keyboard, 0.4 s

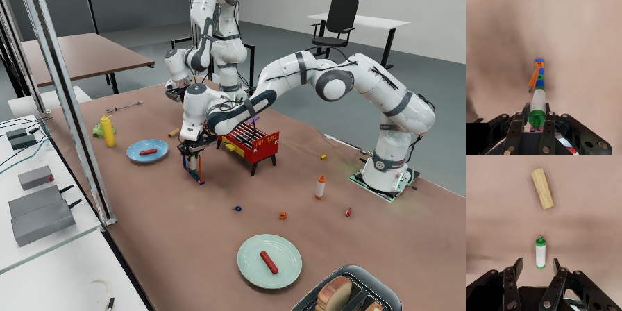R -225 705 1519, 22 96 15, -66 3 75, 59. L -179 705 1066, -14 96 22, -81 1 -58, 28. Camera 806, 0 55 84, 100 0 0

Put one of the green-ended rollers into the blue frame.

R> x1 L> d1 f3 x28
